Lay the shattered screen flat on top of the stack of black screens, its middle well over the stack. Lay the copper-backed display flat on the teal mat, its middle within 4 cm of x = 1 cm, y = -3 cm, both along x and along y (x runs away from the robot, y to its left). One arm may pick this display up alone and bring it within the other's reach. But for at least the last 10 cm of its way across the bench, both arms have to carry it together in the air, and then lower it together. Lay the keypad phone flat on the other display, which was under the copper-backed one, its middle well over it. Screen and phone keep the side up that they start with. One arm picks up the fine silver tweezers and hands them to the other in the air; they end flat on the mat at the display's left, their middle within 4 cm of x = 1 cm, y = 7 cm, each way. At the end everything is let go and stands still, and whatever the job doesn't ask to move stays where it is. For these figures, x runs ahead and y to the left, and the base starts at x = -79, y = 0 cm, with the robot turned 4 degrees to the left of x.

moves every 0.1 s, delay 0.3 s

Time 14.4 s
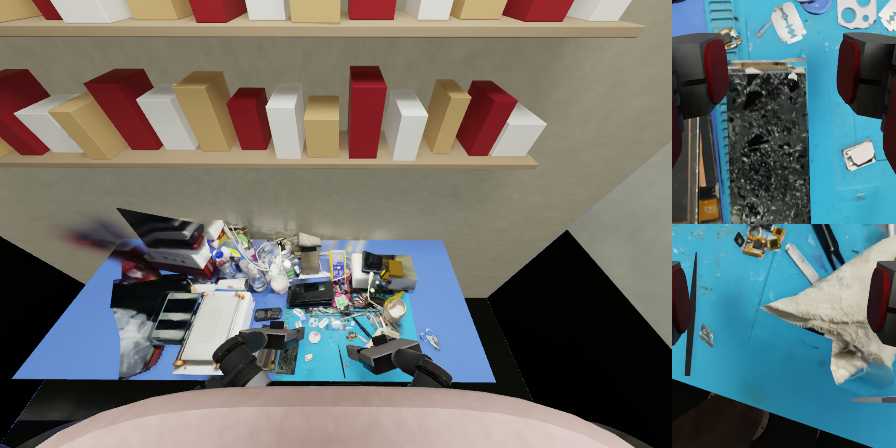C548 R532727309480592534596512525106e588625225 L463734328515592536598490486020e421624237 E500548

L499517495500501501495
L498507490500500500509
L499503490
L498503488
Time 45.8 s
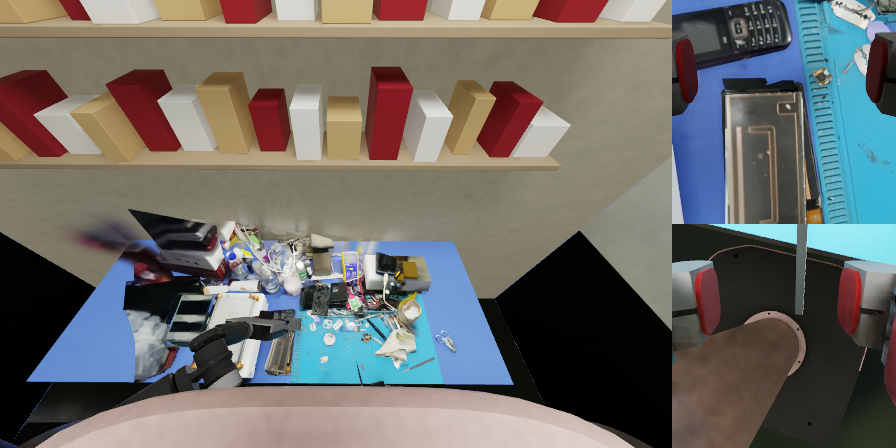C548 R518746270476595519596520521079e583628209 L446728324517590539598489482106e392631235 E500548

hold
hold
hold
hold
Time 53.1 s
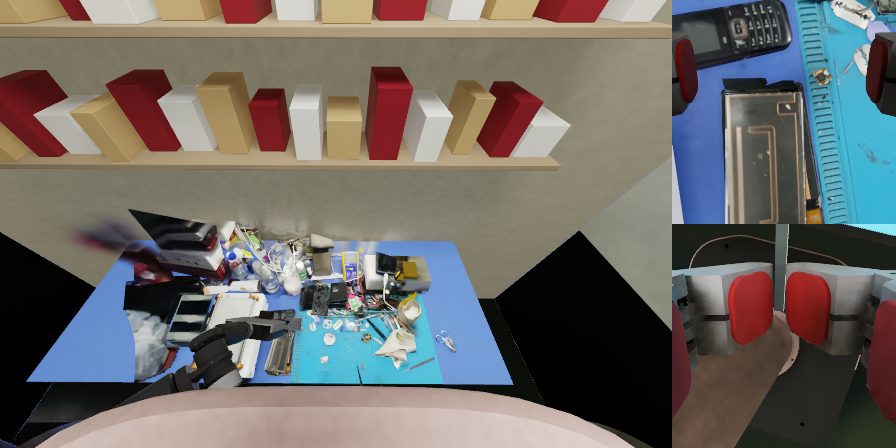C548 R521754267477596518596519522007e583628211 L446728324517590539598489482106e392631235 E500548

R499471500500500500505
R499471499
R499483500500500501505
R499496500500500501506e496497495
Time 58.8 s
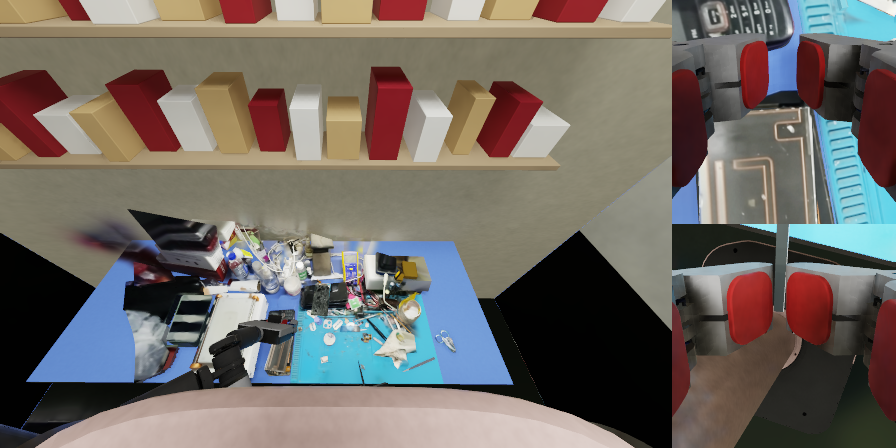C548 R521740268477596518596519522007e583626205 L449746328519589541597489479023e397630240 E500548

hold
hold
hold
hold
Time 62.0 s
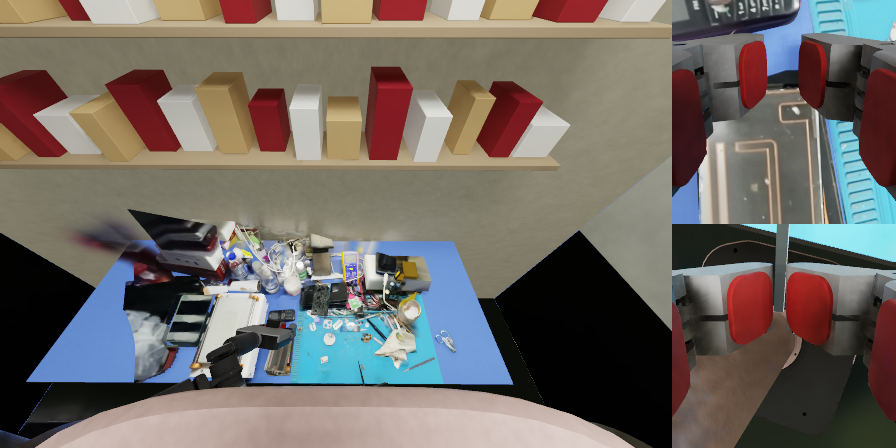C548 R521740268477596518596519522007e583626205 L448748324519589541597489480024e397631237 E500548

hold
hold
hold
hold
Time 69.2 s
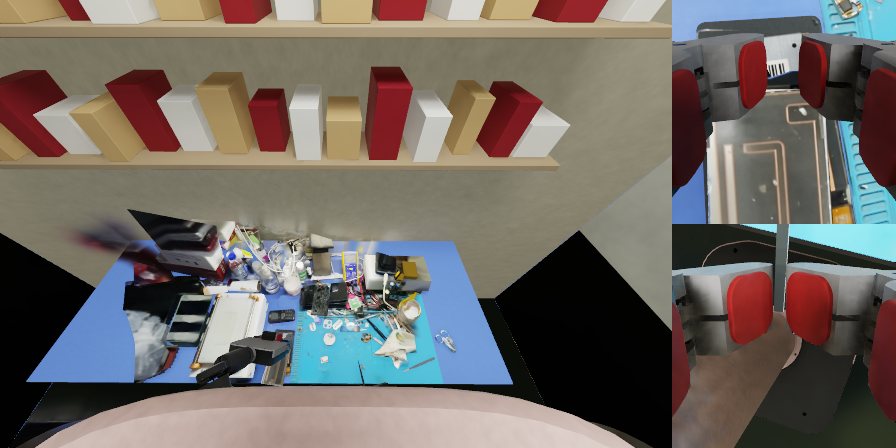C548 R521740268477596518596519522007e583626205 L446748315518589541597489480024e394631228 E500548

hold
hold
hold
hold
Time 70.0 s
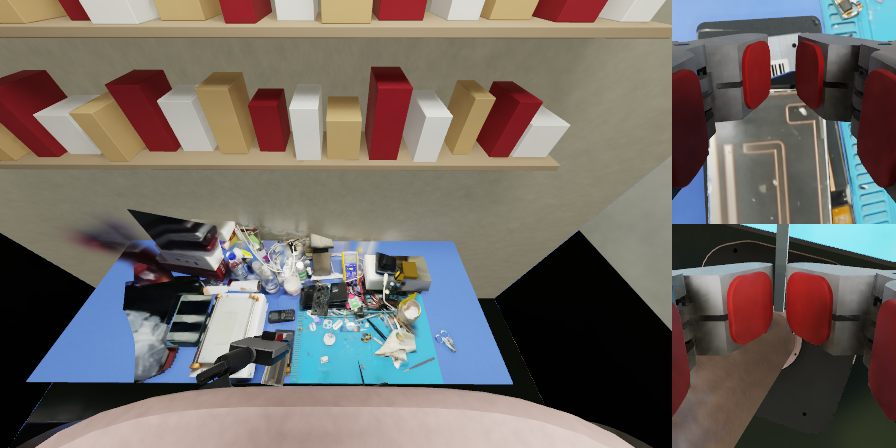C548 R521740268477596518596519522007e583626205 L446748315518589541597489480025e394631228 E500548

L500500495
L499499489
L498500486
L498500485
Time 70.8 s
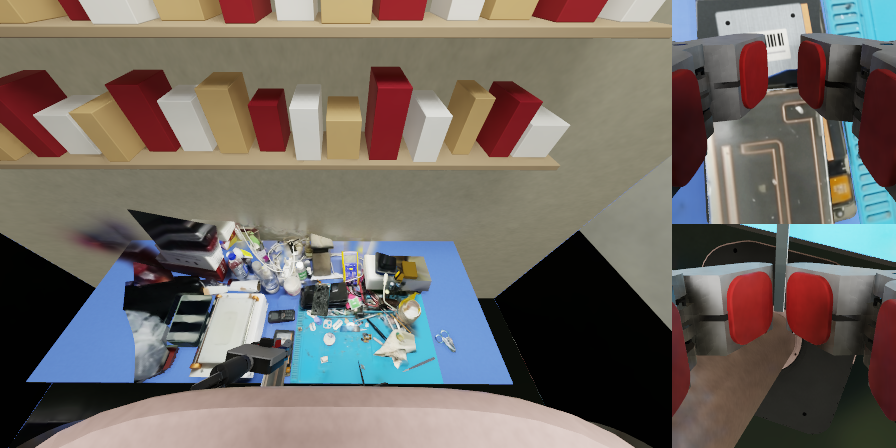C548 R521740268477596518596519522007e583626205 L445748308518589541597489480022e393631222 E500548

hold
hold
hold
hold
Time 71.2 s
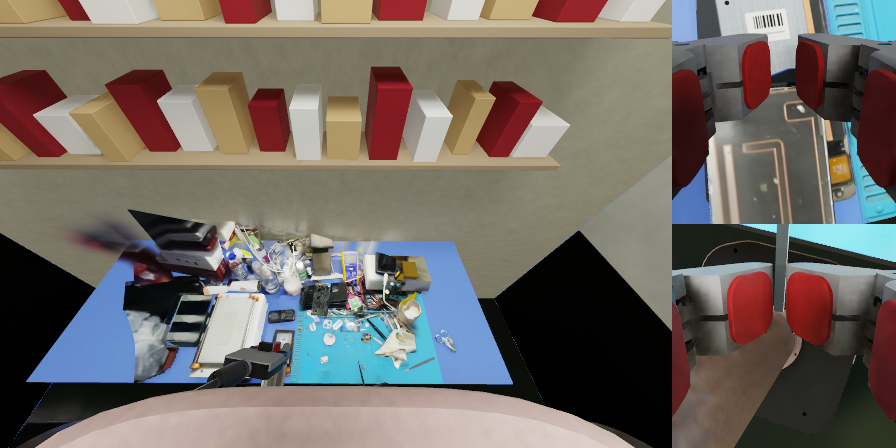C548 R521740268477596518596519522007e583626205 L445748306518590541597489480024e392630220 E500548

hold
hold
hold
hold
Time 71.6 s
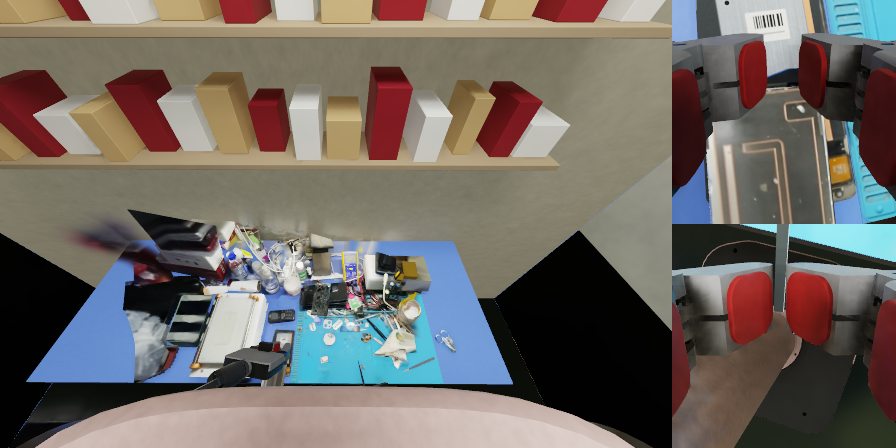C548 R521740268477596518596519522007e583626205 L445748306518590541597489480025e392630220 E500548

hold
hold
hold
hold
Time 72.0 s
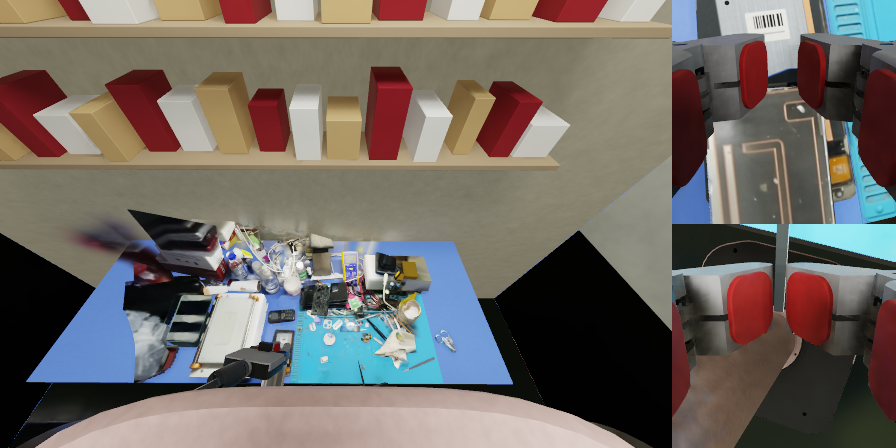C548 R521740268477596518596519522007e583626205 L445748306518590541597489480023e392630220 E500548

hold
hold
hold
hold
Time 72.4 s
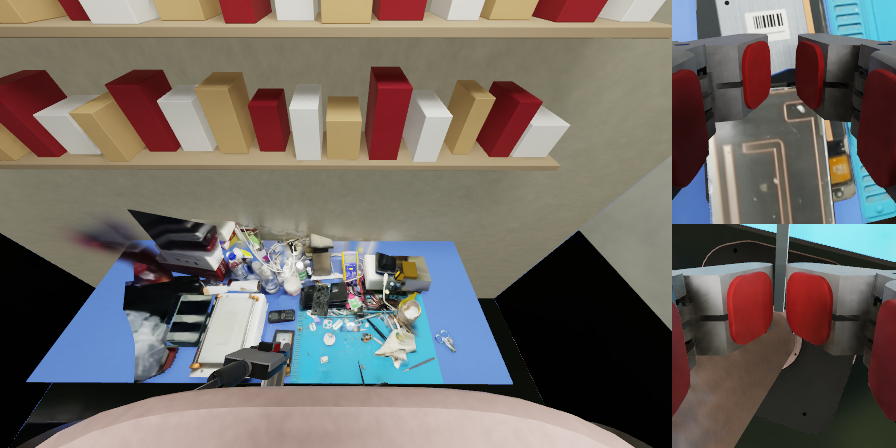C548 R521740268477596518596519522007e583626205 L445748306518590541597489480024e392630220 E500548

hold
hold
hold
hold
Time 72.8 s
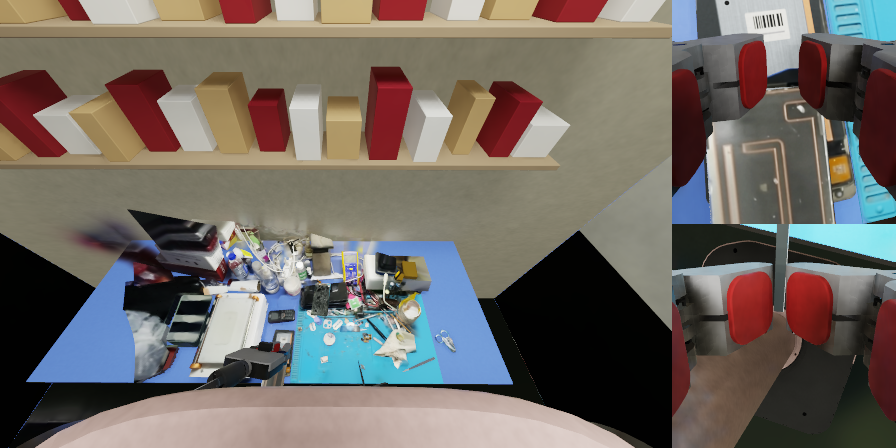C548 R521740268477596518596519522007e583626205 L445748306518590541597489480024e392630220 E500548

hold
hold
hold
hold
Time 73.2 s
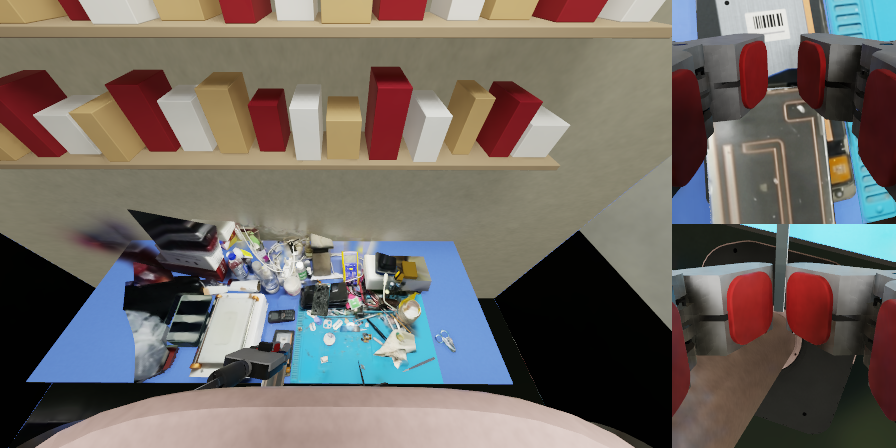C548 R521740268477596518596519522007e583626205 L445748306518590541597489480023e392630220 E500548

hold
hold
hold
hold
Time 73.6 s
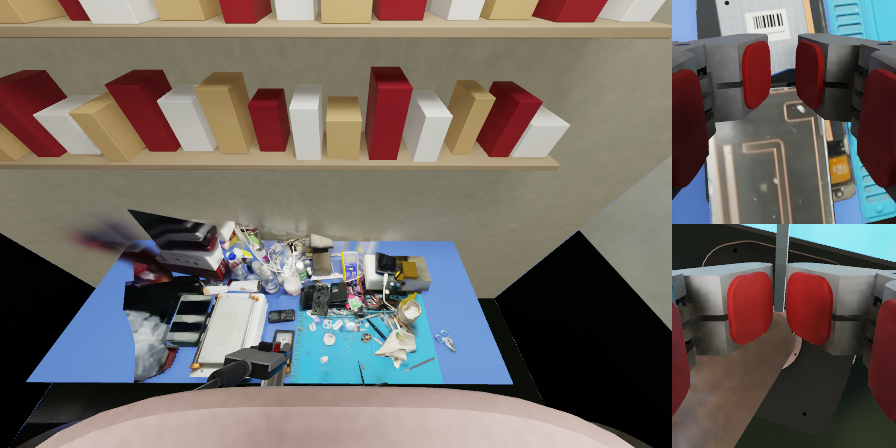C548 R521740268477596518596519522007e583626205 L445748306518590541597489480025e392630220 E500548

hold
hold
hold
hold
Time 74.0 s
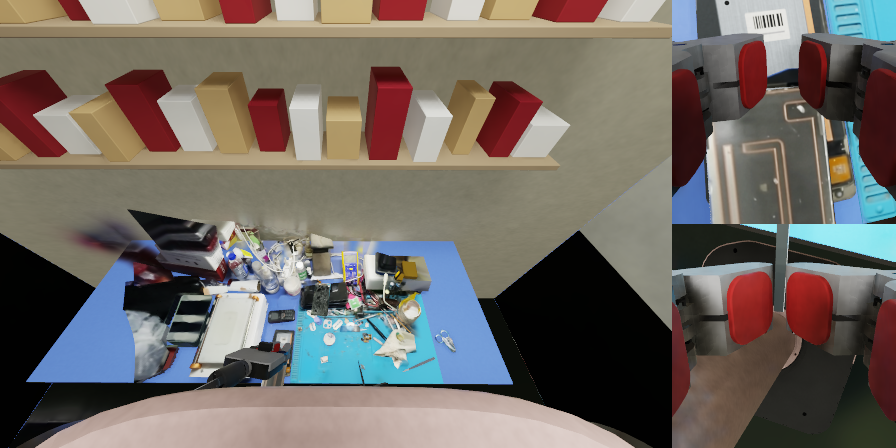C548 R521740268477596518596519522007e583626205 L445748306518590541597489480025e392630220 E500548

hold
hold
hold
hold
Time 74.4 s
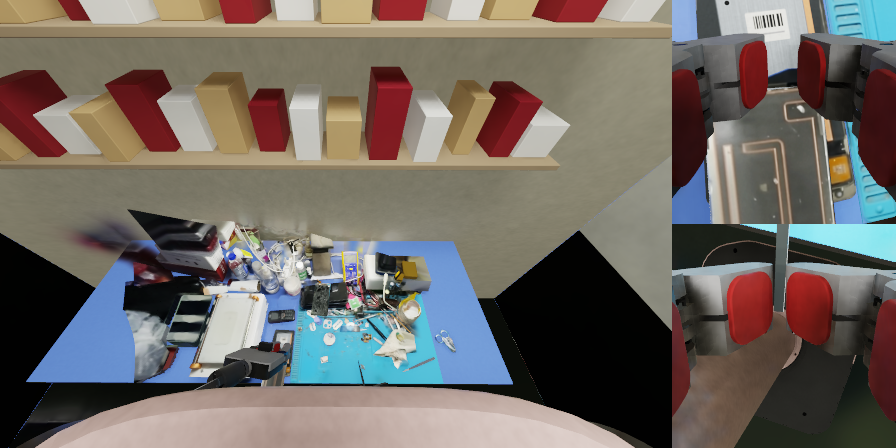C548 R521740268477596518596519522007e583626205 L445748306518590541597489480022e392630220 E500548

hold
hold
hold
hold
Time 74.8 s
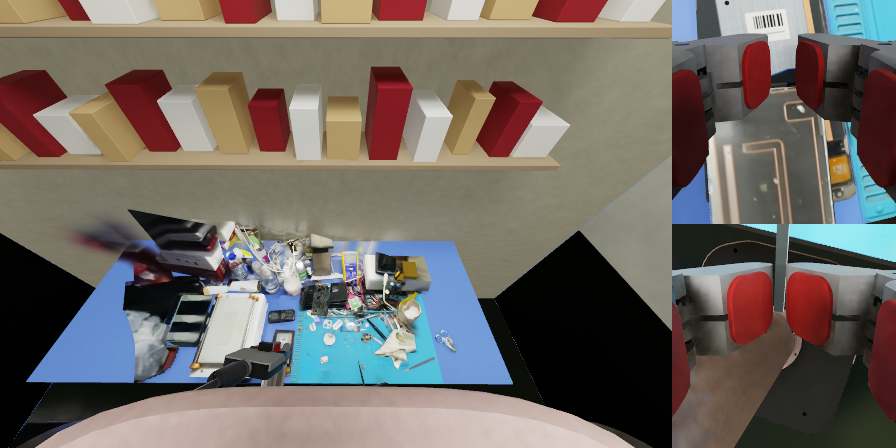C548 R521740268477596518596519522007e583626205 L445748306518590541597489480024e392630220 E500548

hold
hold
hold
hold
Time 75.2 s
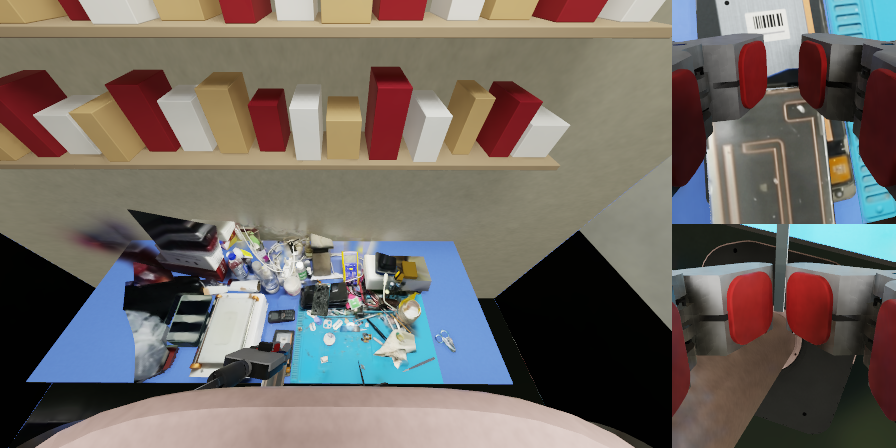C548 R521740268477596518596519522007e583626205 L445748306518590541597489480024e392630220 E500548

hold
hold
hold
hold
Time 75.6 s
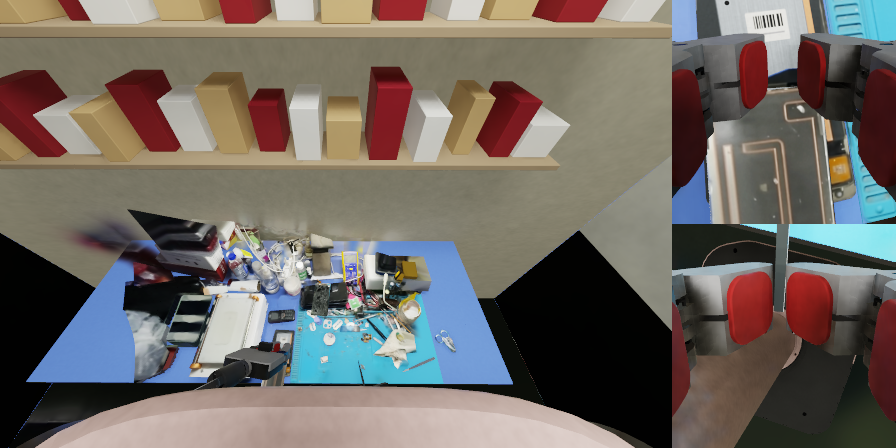C548 R521740268477596518596519522007e583626205 L445748306518590541597489480023e392630220 E500548

hold
L500486501
L500473502
L501475508500508501507
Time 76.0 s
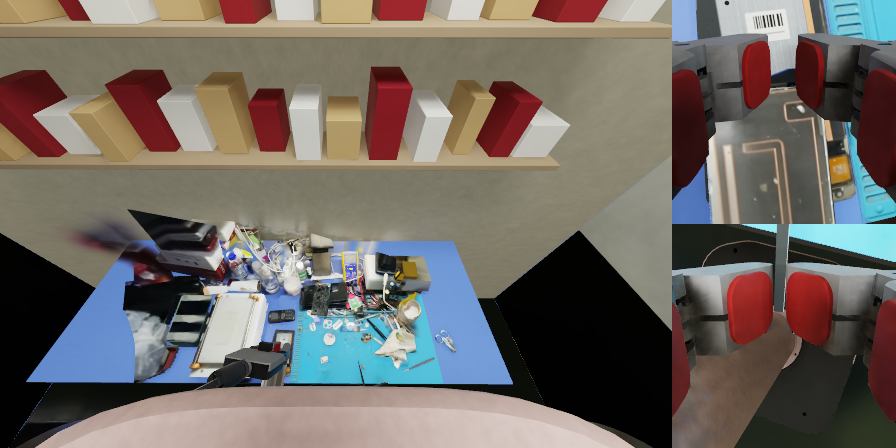C548 R521740268477596518596519522007e583626205 L445748306518590541597489480024e392630220 E500548

L500483513500516503509
L497489520500522504512
L498494522499525504512
L495496525499526505514
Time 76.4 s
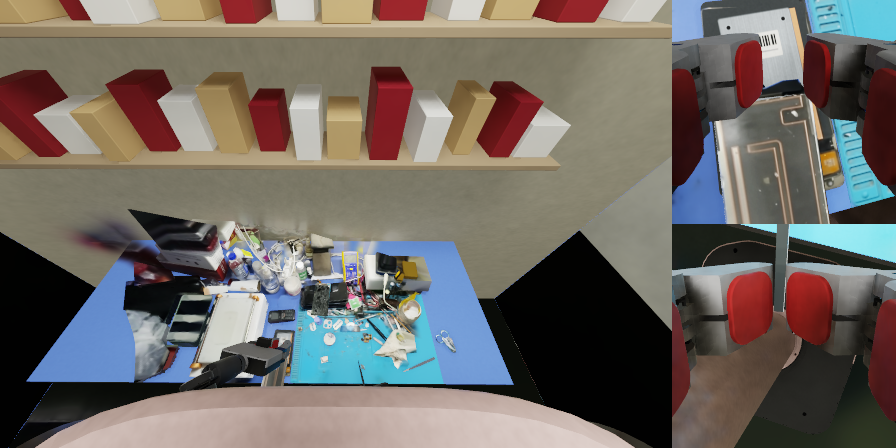C548 R520740268477596518596519522007e583626205 L444739310521590538595491469031e385629226 E500548

L496496526499527506510
L496497526500527506514e496484551
L497496527500527505510e505484545
L498496525499526504514
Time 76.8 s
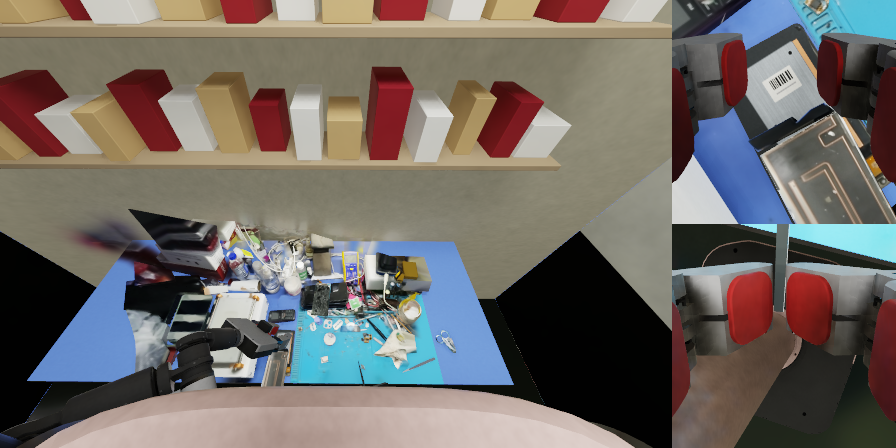C548 R521740268477596518596519522007e583626205 L444737317527592528579495439050e376626245 E500548

L498495527499526505510
L497496527499526505514
L499495527499526505510e542477540
L499498524499523504512e555475534
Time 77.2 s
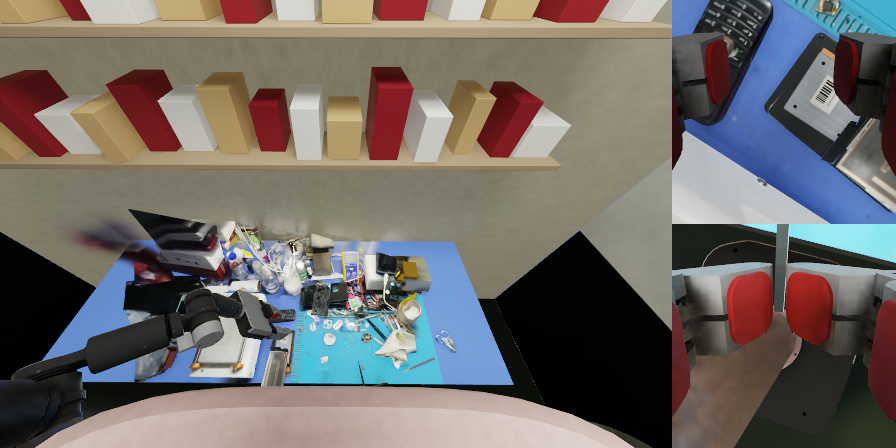C548 R520740268477596518596519522007e583626205 L442737327528595513543499410073e380616269 E500548

L504501520499520503508
L503504512500510502500
R499502500 L504508506
L501510500
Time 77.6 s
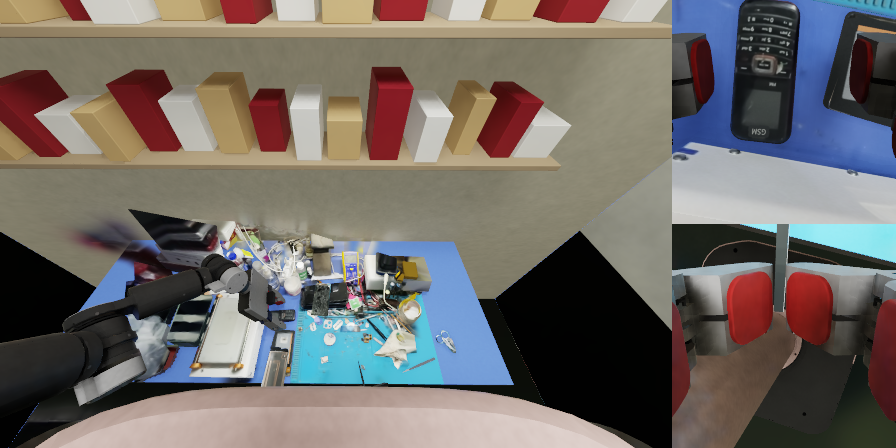C548 R521740267477596518596519522007e583627205 L441737335525597502511500401089e394608283 E500548

L500511500
R500496500 L500505500
R500497500 L501502501
R500496500
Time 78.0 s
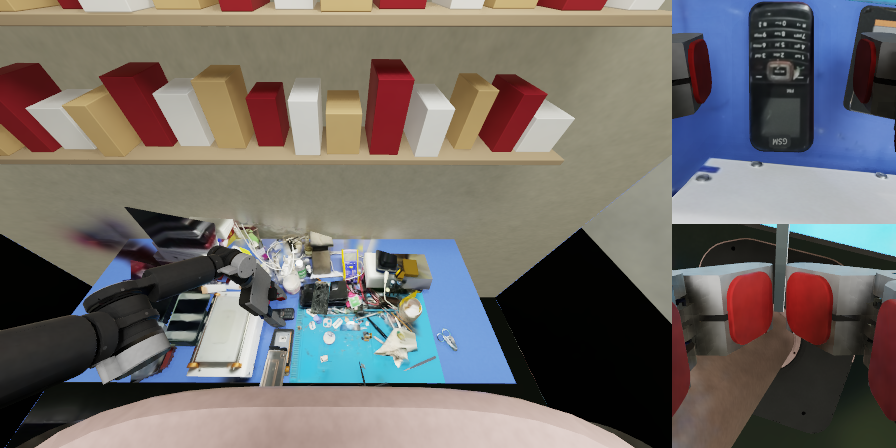C549 R525734267477596518596519522007e586624204 L445734336524597502507500400091e407598287 E500548

R500497500
R500498500
hold
hold
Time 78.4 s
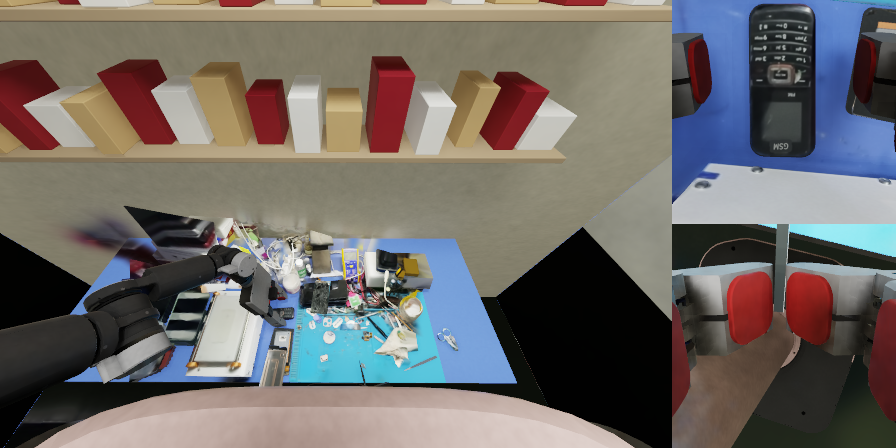C549 R525732267477596518596519522007e586623203 L445732337524597502506500400091e407597288 E500548

hold
hold
hold
L496507500500501500479
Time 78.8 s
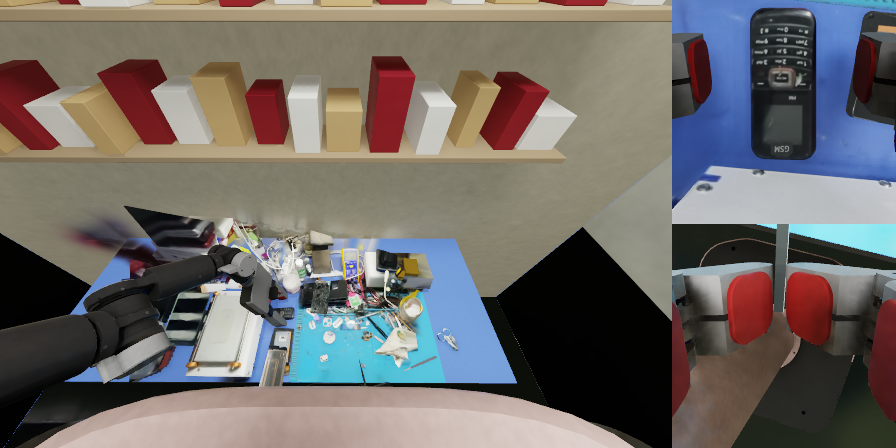C549 R525732267477596518596519522007e586623203 L446732337524597502506500400091e407598288 E500548

L492513499500503500479
L494516499
L498516499
R501497500e496513496 L500512500e500514501
R499498500 L500509501e500510500
R500497499 L500505500500500500494
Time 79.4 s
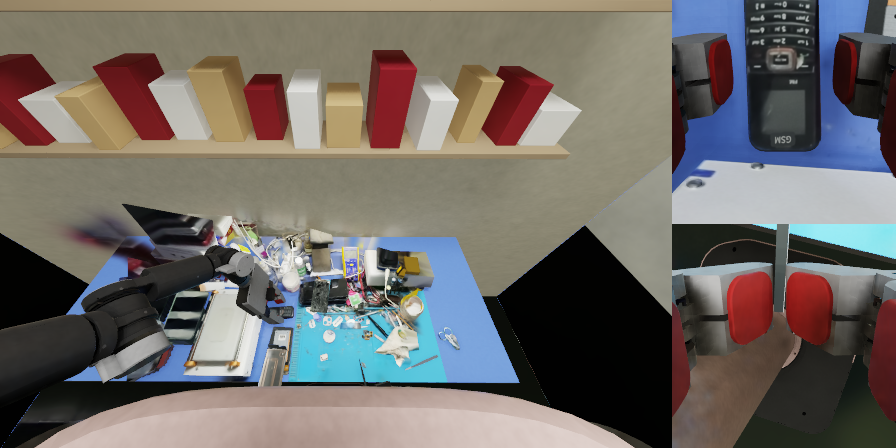C549 R520729265477596518596519522007e581623200 L439734335524597501503500400069e402598287 E500548

R501495499 L499503500499500500491
R500495500 L499502500499500500494
R499498500 L500503501500500500491
R501497500 L500502500500500500496
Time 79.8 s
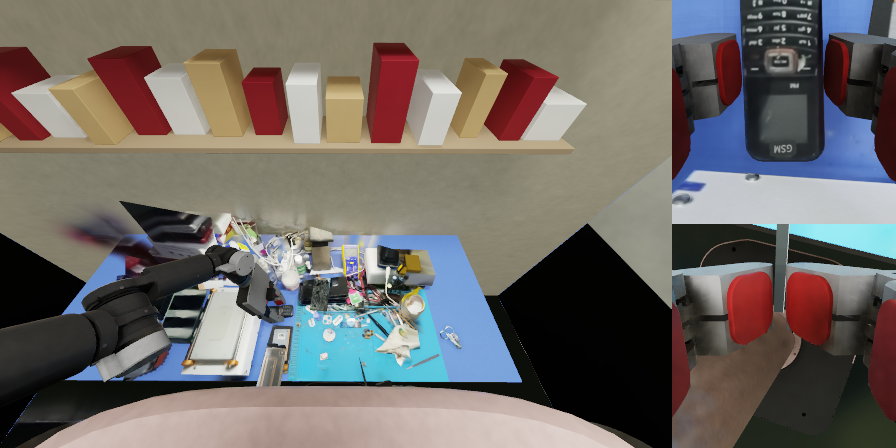C548 R527721268477596517595519523007e588618203 L445728337524597501505500400058e409592288 E500548

R501497500 L500502500500500500492
R500498500 L500501500500500500510
hold
hold
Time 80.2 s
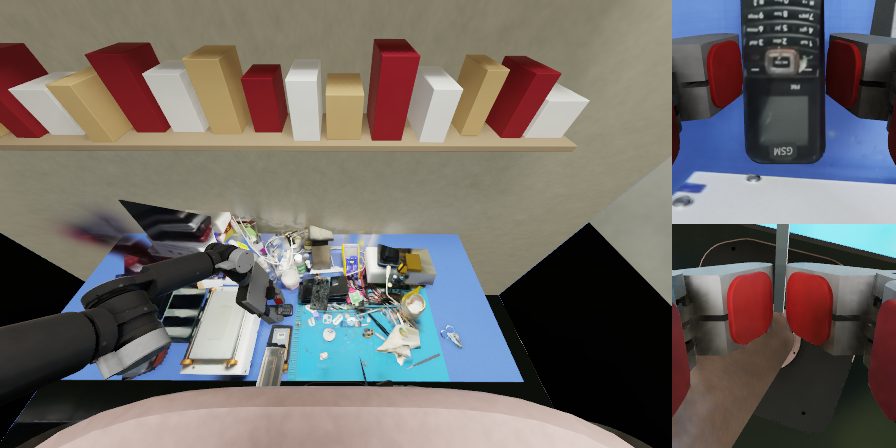C548 R527719270477596517596519523007e587617204 L445727339524597500505499400043e409592291 E500548

hold
L500501500500500500505
L500501500500500500505
L500497500
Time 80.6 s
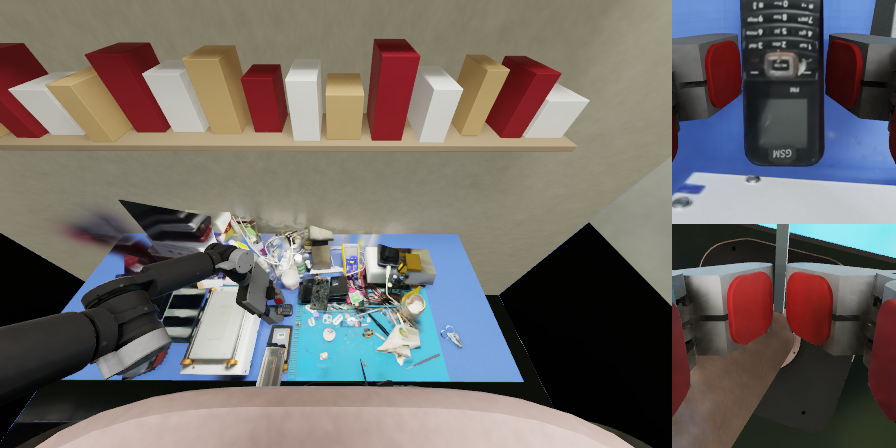C548 R527718270477596517596519523007e587617204 L445727339524597500505499400043e409591291 E500548

L500493500
L500484501
L500475500
L500483500e466519487
Re499508499 L500494500e466529487
R498507500 L496504499e481518494
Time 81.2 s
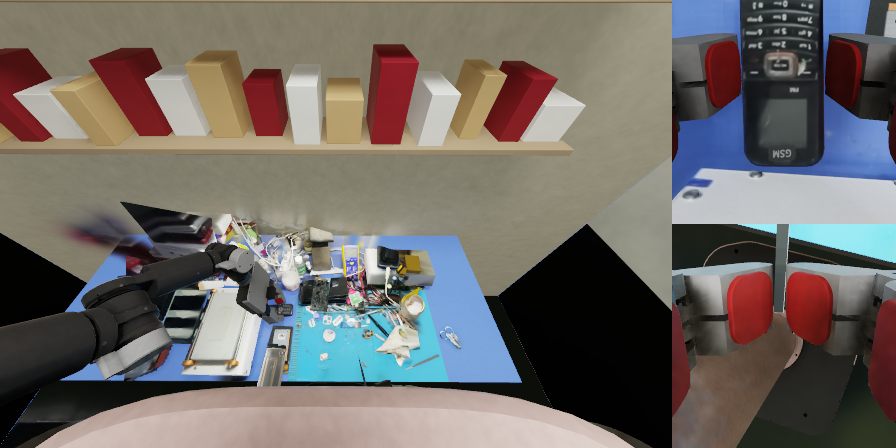C548 R526720269476595518595520523007e588617203 L446725337525597501505499400044e408592288 E500548

R499506500 L498502499
R500502500
hold
hold
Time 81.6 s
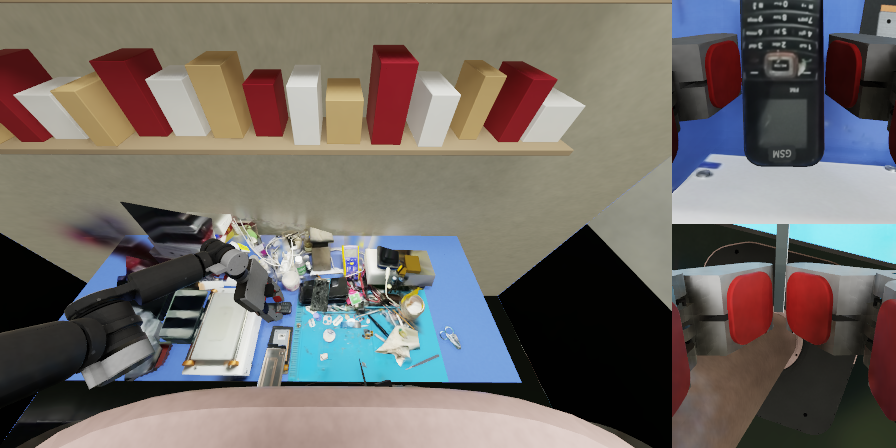C548 R526720269476595518595519523007e588617203 L445722337524597501505500400044e401596286 E500548

hold
L503500483500503500500
L507500466500505500500
L507502457500506500500
L508501458500506500500
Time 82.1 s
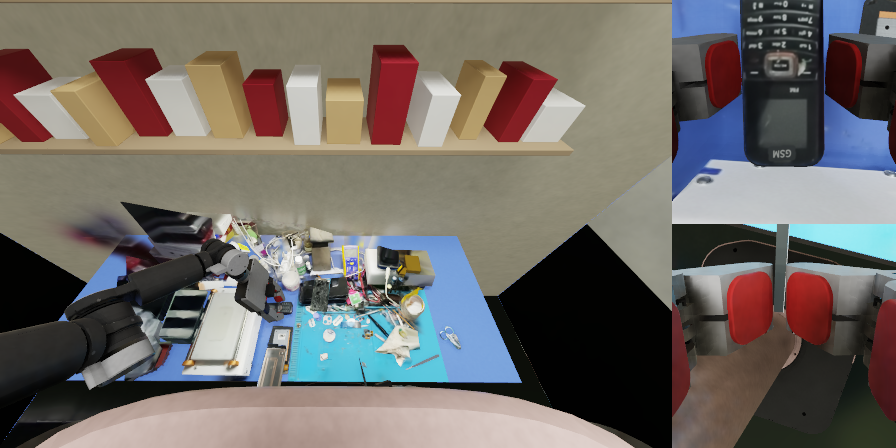C548 R526721268476596518595519523007e588617203 L446722336525597501504500400044e400597284 E500548

L507502458500506500500e492524469
L508504460500507500500e498525468
L506511475499503500500
L503517490
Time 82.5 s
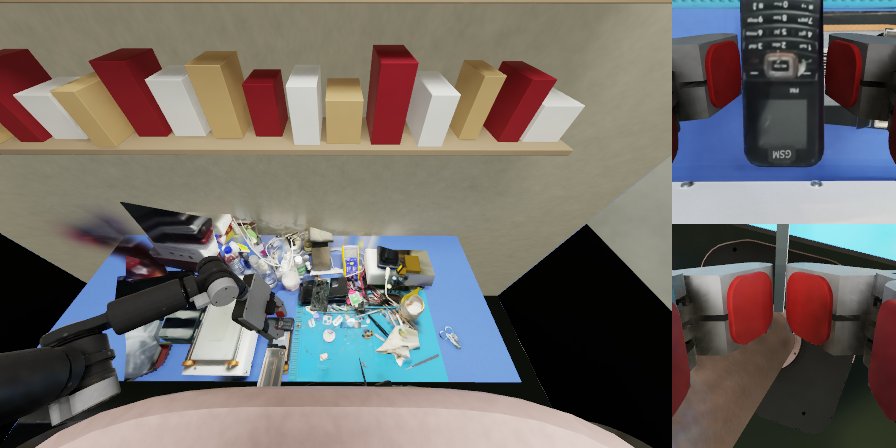C548 R527721268477596518595519523007e588617203 L449722318524597499494500400044e390607274 E500548

L500514497
L500510499e508506494
L500505500e506505494
L502501499
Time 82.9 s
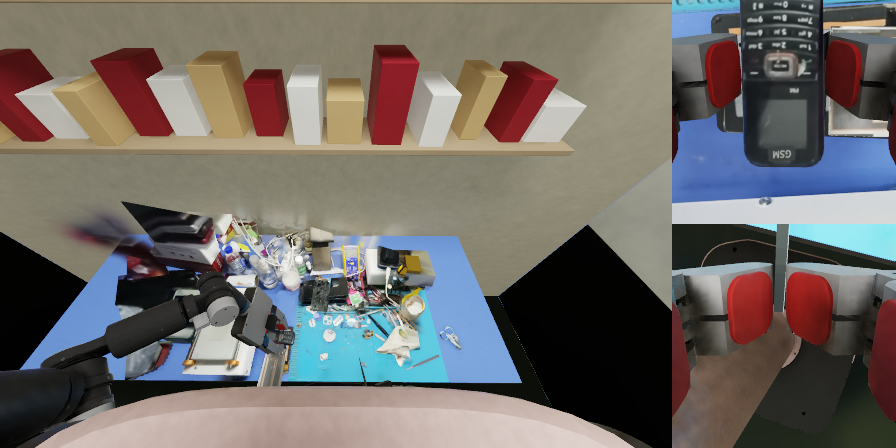C548 R527721268477596518595519523007e588617203 L450727311524597497492499400044e391612267 E500548

hold
hold
hold
R495496506502489499500 L500500500500500500511
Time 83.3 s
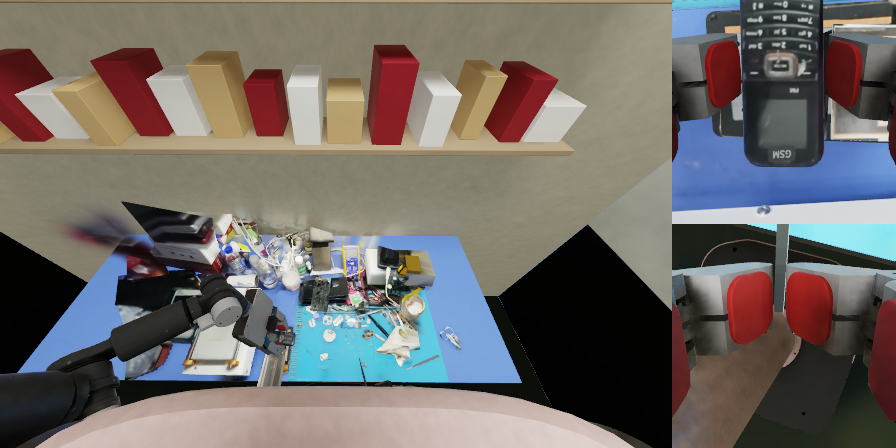C548 R527721268477596518595519523007e588618204 L451728311524597497491499400044e393613266 E500548

R489492512504477499500 L500499500500500500511
R487491517505474499500 L500499500500500500510
R488492517504474499500 L500499500500500500510
R486494518504476499500 L500498500500500500511
R486496520504478499500 L500498500500500500508
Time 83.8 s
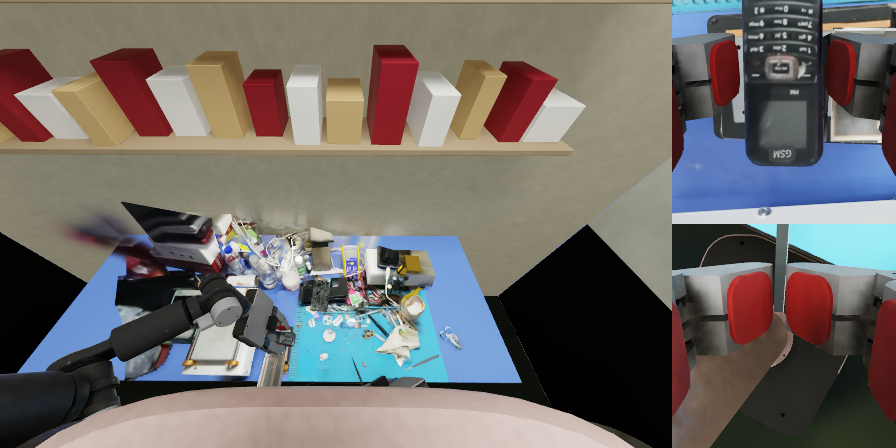C548 R523718271474595515586516548007e590620212 L451728311524597497491499400057e393613266 E500548

R483498521503482500500e510506551 L500486500
R482500524503487500500e507502552 L500473500e496502496
R484503525503488499500 L515471496501505499500e503503496
R482505524502488499500 L530473491502509497500
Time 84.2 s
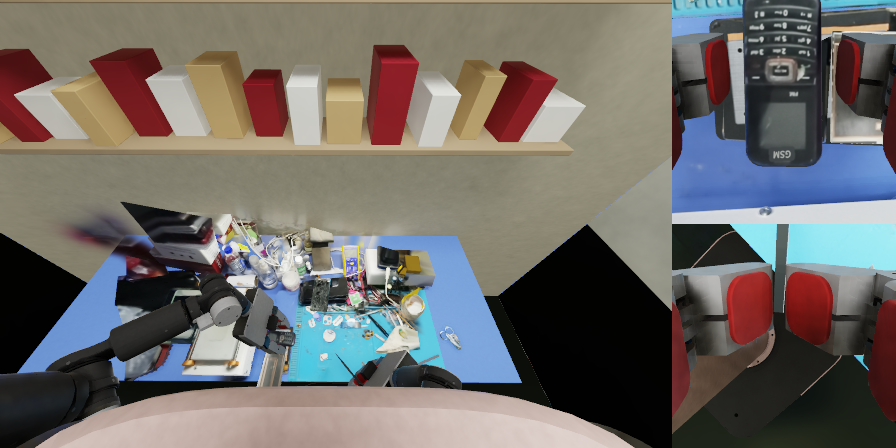C548 R517716278470595511568513572007e591623225 L451726311524597497491499400069e393613266 E500548

R481505524502489499500 L541476487502511497493
R482505524503489499500 L544479486502512497491
R490503515502493500500 L547479485502513497496
R498500506501497500500 L546479486502514497495e533502500
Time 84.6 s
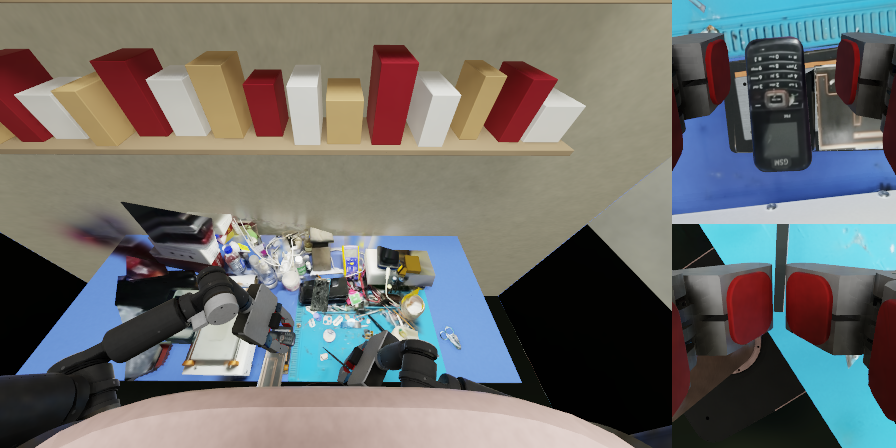C548 R509718287469595508554511584007e591622244 L459715309526597497483501401062e394613266 E500548

L546479486502514497500e537502497
L547479485501512496495
L538494488501509497500
L527509492501506499500
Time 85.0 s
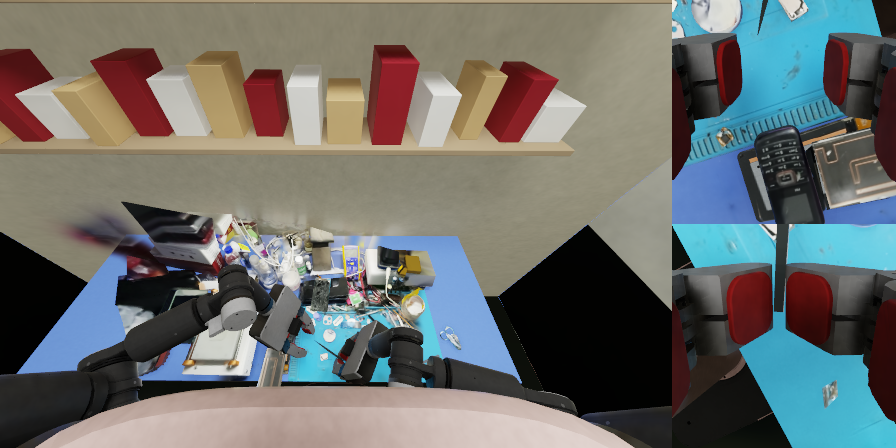C548 R505718292469595508549509587007e589620253 L478706303529596494464505407055e405613267 E500548

L514512495500503500500e520503489
L505509498e515505487
L504508497
L502509498
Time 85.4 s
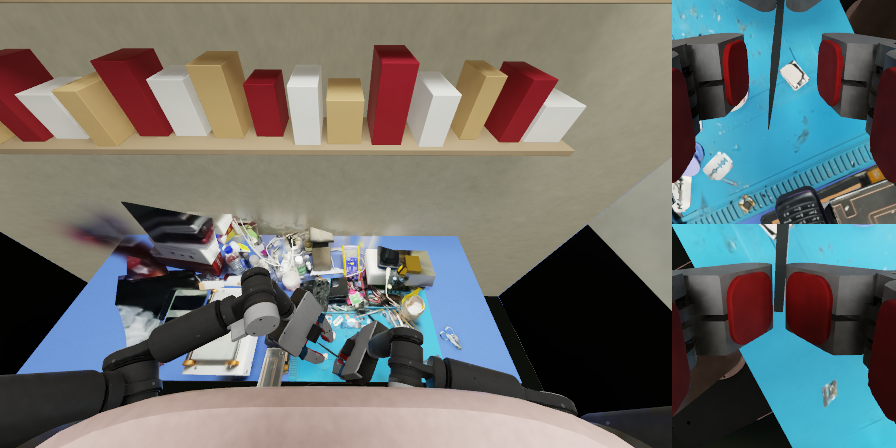C548 R505718292469595508549509587007e589620253 L493706299531595492453508412050e415612267 E500548

L501505499
hold
hold
hold
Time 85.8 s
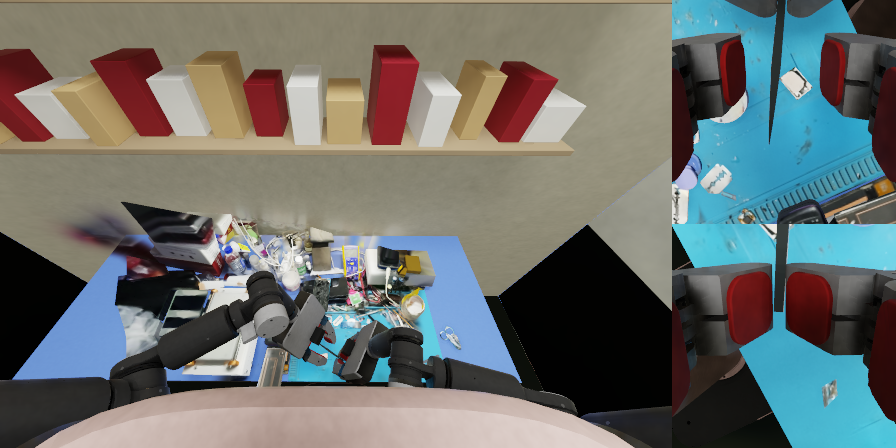C548 R505718292469595508549509587007e589620253 L493708298531595491453507412049e419613264 E500548

hold
hold
hold
hold
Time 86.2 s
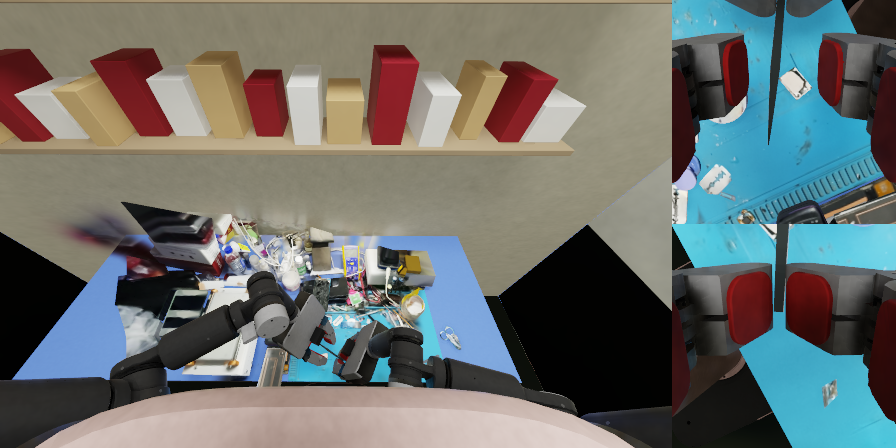C548 R505718292469595508549509587007e589620253 L493709298531595491453507412051e419613264 E500548

hold
hold
hold
hold
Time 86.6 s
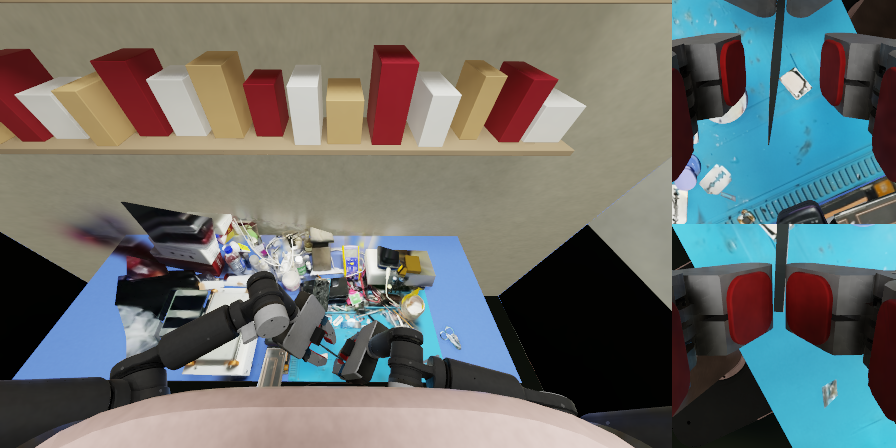C548 R505718292469595508549509587007e589620253 L494709298531595491453507412048e419613264 E500548

hold
R500501500500500500500
L502506501500500500482
L505511502500500500482
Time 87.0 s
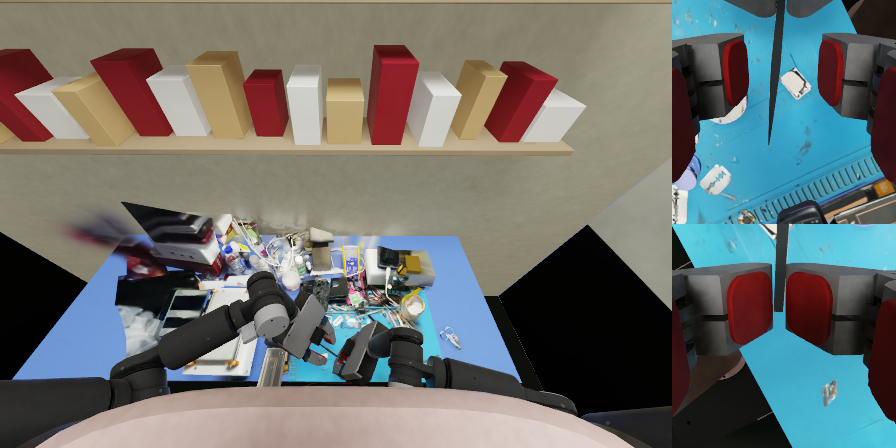C548 R505718292469595508549509587007e589620253 L494709298531595491453507412051e419613264 E500548

L505513501
L505513500500500500494
L504513499e507501495
L504513499500500500507e507501495
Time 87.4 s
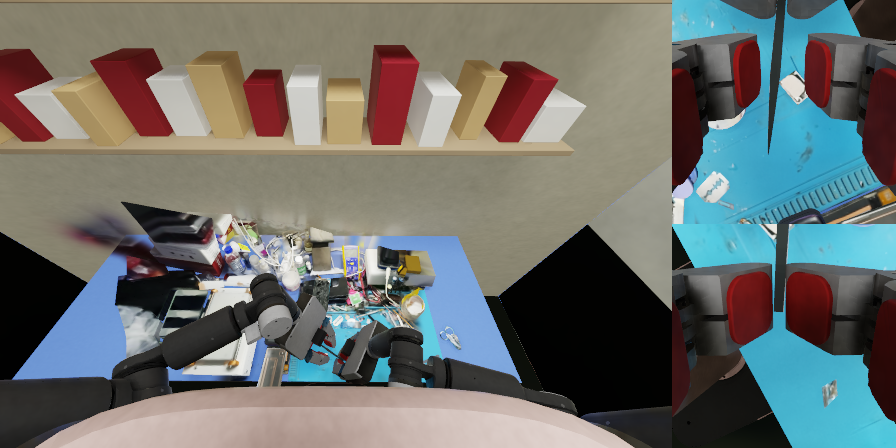C548 R505718292469595508549509587007e589620253 L495712297531595491453507412030e420612264 E500548

L503508498500500500482
L500502499500500500486
hold
R500500500500500500505 L500500500500500500508
